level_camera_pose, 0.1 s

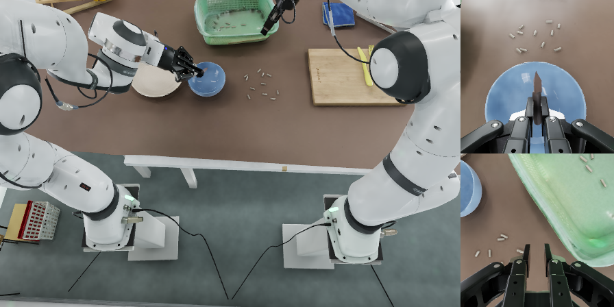R 121 795 771, -40 91 -8, 41 25 88, 20. L -106 835 622, 76 65 3, 4 -1 -100, 11. Camera 923, 0 93 37, 100 0 0
R530699443460591492541525588020 L474709406576565503504499400011

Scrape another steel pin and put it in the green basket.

R535698429457589485539533586020 L474709406576565503504500400000
